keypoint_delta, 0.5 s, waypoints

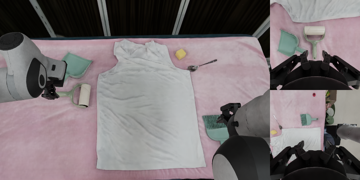R 239 529 75, 1 100 -2, 1 -2 -100, 85. L -327 738 308, 0 100 0, -5 0 -100, 56. Camera 846, 0 93 38, 100 0 0

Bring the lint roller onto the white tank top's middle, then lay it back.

L498570507502501505501501496
